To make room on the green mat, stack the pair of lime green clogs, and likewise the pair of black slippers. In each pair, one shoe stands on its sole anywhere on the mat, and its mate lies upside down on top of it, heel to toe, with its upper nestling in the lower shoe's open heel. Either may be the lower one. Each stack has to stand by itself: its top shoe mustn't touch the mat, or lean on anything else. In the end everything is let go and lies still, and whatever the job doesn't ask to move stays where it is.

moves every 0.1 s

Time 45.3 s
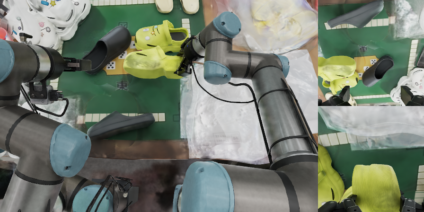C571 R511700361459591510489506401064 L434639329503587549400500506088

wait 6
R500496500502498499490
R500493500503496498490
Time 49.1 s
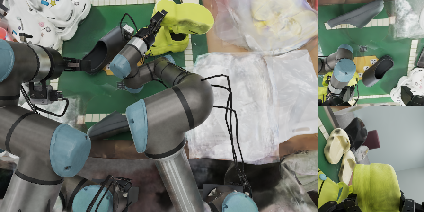C571 R499689413550516585526404503064 L434639329503587549400500506088

R499506500
R500503500
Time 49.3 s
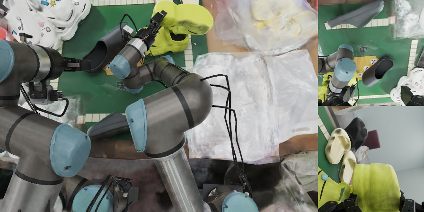C571 R499690413550516585526404503064 L434639329503587549400500506088

hold
hold
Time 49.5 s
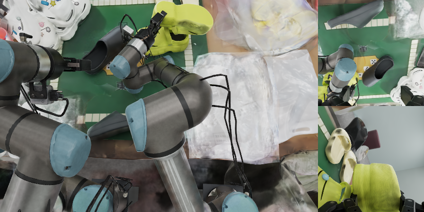C571 R499690413550516585526404503064 L434639329503587549400500506088

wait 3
R500500500
R499501500
R499502500
R498503500
R497504500
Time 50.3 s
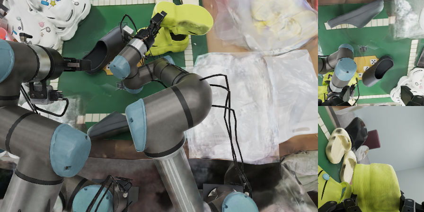C571 R498690413550516585526404503064 L434639329503587549400500506088

R497504500
R497504500
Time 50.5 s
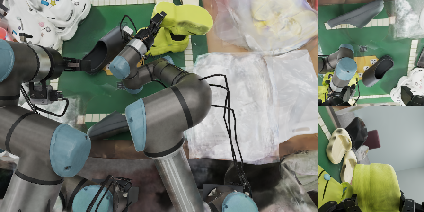C571 R498691413550516585526403503064 L434639329503587549400500506088

R497504500500499501490
R497504500
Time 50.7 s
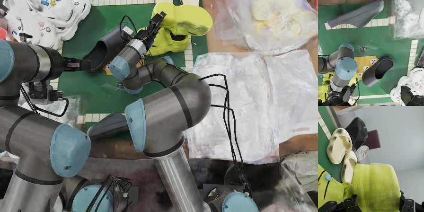C571 R498691413550516585526404503064 L434639329503587549400500506088

R497504500
R497504500
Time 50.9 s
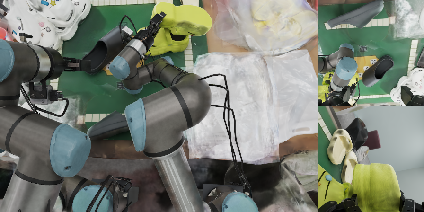C571 R498692413550516585527404503064 L434639329503587549400500506088

R497504500
R497505500
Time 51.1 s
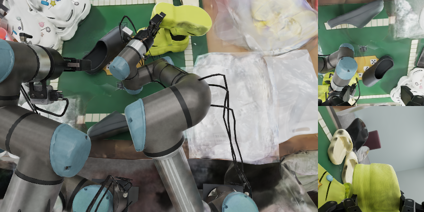C571 R497692413550516585527404503064 L434639329503587549400500506088

R497505500
R497504500
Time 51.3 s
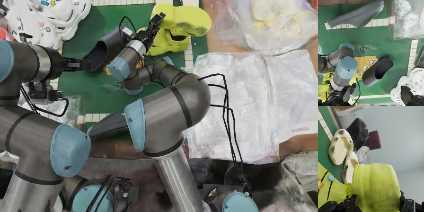C571 R497693413550516585527404503064 L434639329503587549400500506088

R497504501
R497504501
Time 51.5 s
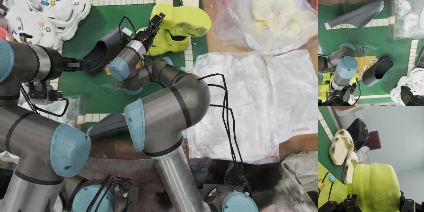C571 R497693413550516585527404503064 L434639329503587549400500506088

R497504500
R497504500
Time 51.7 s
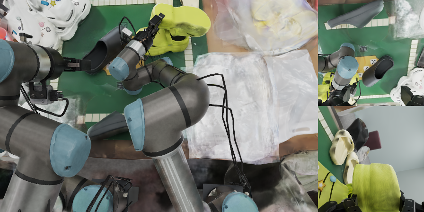C571 R496693413550516585527404503064 L434639329503587549400500506088

R497504500
R498504500501499500490
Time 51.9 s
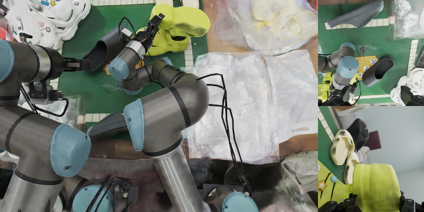C571 R496694413550516585527404503064 L434639329503587549400500506088

R498504500
R498504500
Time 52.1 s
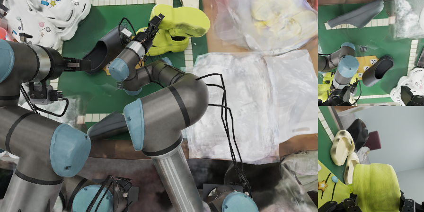C571 R496694413549516585527404503064 L434639329503587549400500506088

R497504501
R497504501
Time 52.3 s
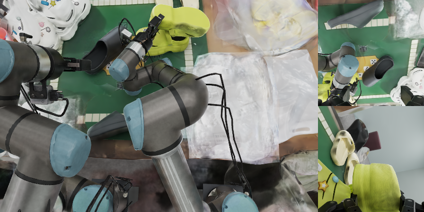C571 R496695413549516586527404502064 L434639329503587549400500506088

R497504501
R497504501
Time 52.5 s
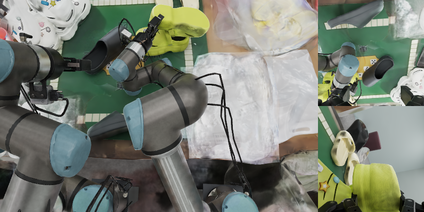C571 R495695413549516586527404502064 L434639329503587549400500506088

R497504500
R497504500
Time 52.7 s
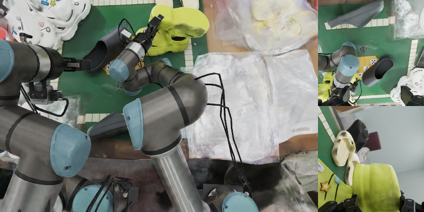C571 R495695413549516586527404502064 L434639329503587549400500506088

R497504500
R497504500
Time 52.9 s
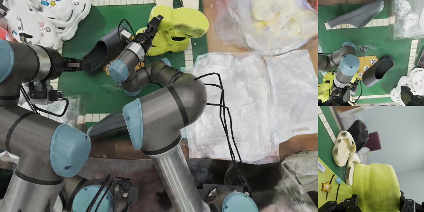C571 R495696413549516586527404503064 L434639329503587549400500506088

R497504500
R497504500
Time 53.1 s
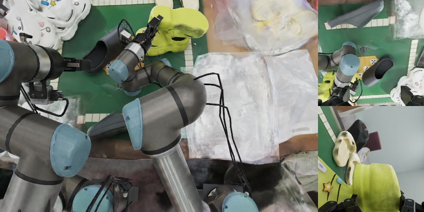C571 R495696413549516586527404503064 L434639329503587549400500506088

R497504500
R497504500
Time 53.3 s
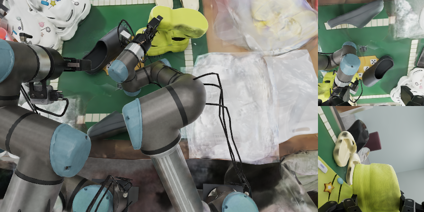C571 R494697413549516586527404503064 L434639329503587549400500506088

R497504500
R498504500
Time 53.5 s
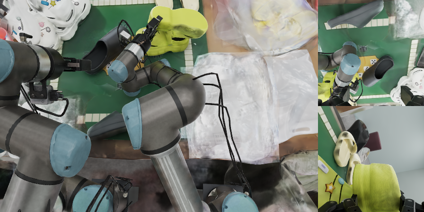C571 R494697413549516586527404503064 L434639329503587549400500506088

R498504500
R498504501500499500490
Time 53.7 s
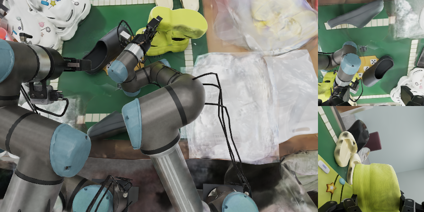C571 R494698413549516586527404503064 L434639329503587549400500506088

R498504501
R498504501
